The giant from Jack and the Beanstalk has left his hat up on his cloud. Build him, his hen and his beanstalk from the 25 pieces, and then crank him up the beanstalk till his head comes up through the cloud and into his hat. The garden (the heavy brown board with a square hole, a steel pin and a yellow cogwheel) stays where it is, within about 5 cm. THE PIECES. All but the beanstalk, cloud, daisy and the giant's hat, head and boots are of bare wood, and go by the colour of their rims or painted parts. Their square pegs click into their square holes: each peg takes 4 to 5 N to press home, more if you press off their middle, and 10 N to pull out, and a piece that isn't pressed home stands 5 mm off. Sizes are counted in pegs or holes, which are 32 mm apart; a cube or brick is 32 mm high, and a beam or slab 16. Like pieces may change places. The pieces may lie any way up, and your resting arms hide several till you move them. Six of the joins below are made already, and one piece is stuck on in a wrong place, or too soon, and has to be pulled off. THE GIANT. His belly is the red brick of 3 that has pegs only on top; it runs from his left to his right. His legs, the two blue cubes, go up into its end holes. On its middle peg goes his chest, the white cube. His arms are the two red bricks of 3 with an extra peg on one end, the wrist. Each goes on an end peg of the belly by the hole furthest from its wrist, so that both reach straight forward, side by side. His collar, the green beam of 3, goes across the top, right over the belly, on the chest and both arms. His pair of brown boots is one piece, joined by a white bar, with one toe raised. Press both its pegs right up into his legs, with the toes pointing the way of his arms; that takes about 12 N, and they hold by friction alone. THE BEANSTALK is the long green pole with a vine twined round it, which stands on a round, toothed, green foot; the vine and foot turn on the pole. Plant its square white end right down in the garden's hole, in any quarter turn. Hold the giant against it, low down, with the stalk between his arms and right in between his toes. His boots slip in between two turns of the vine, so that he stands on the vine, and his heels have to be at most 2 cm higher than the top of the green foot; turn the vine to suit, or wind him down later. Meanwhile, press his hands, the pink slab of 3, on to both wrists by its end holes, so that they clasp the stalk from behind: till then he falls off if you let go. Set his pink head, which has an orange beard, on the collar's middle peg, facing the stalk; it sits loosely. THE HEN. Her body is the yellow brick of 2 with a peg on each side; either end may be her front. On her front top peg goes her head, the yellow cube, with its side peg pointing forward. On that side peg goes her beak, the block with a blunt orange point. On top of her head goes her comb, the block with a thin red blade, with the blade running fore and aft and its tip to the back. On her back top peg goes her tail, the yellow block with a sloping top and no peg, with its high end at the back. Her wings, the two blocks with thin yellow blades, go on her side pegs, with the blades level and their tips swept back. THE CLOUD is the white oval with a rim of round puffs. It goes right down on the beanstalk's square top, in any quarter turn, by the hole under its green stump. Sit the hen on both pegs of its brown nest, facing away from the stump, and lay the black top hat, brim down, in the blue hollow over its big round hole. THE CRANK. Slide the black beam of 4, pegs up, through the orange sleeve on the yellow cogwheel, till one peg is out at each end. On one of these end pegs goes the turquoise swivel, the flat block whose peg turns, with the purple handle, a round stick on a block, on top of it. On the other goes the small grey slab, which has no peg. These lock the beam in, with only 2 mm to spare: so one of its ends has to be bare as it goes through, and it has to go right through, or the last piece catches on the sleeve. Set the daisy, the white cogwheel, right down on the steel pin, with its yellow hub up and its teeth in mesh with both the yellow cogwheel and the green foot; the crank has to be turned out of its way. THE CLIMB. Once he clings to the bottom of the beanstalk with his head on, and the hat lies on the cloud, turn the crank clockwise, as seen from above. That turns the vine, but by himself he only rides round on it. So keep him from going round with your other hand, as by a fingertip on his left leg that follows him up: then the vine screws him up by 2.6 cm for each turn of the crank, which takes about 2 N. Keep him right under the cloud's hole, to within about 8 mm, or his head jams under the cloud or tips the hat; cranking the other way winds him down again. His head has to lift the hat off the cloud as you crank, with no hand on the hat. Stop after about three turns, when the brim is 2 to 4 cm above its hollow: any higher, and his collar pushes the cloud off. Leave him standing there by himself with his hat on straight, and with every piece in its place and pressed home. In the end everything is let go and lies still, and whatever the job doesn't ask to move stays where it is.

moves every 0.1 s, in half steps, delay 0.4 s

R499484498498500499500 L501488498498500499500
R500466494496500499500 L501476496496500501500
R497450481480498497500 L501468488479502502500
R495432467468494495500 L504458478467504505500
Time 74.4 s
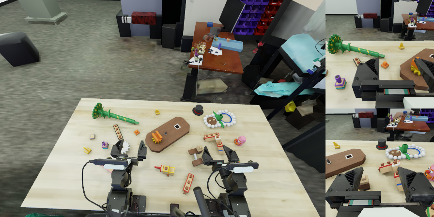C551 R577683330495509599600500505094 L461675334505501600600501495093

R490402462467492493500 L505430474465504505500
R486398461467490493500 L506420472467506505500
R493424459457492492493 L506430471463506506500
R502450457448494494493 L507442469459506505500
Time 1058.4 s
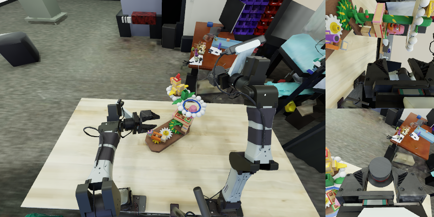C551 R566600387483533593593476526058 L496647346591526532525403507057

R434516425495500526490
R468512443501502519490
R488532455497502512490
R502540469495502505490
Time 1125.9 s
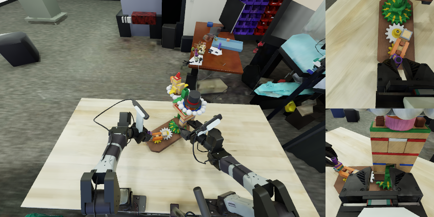C551 R533672360444519580582500557047 L484686351556572541559500419018

R503494503 L513498535
R503494503 L513498529
R503494503 L511498526
R503494503 L512498524
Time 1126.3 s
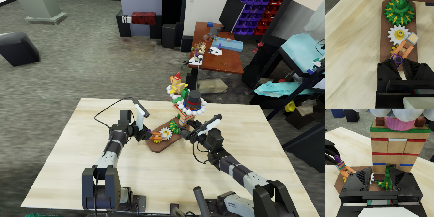C551 R533671360444520580582501557047 L484686354556572541559500419018

R503494503 L512498524
R503496503 L512498524
R503494503 L512500524
R503494503 L512498524
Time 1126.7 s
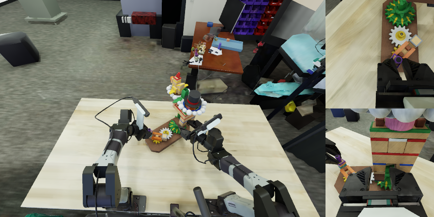C551 R533671360444520580582501557047 L484686355556572542559501419018

R503496503 L509498519
R503496503 L508500515
R503496503 L509500513
R503496503 L509498513
R503496503 L509498513
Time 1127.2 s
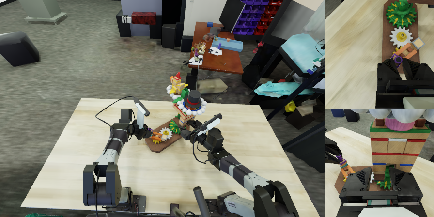C551 R533671360444520580582501557047 L484686356556572542559501419018

R503496503 L509498513
R503496503 L509498513
R503496503 L509498513
R503496503 L507498512
R503496503 L506498508
R503496503 L503498503
R501498502
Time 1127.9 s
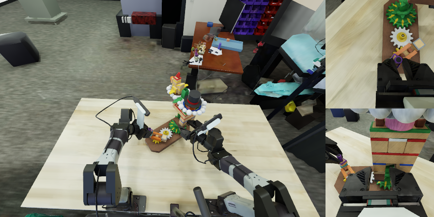C551 R533671360444520580582501557047 L485686357556572542559501420018

hold
hold
hold
hold
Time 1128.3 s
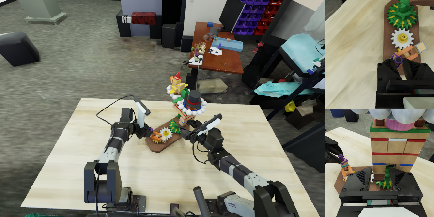C551 R533671360444520581582500557047 L485686358556571542559501420018

hold
L502500501500502500514
R498500499 L500500500500500500507
R498506493496498499506 L501502498498500499521
R494512486494494498506 L501506490496500501515
R502516471490492499500 L499508481492500500510
R506520458488490499500 L500512471488502499500
R514518442488490499500 L494506461486502498500
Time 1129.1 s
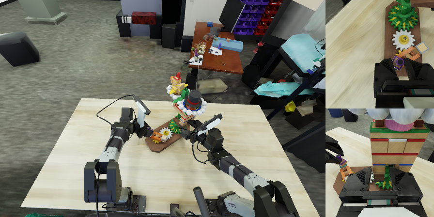C551 R533671360445520581583500556048 L485686359556570544559503419031

R519526433488490499500 L490500454484504498500
R513542437484490498500 L490498454484504500500
R517542440487490496500 L478480459490502499500
R522536444488492497500 L469466462496500501500
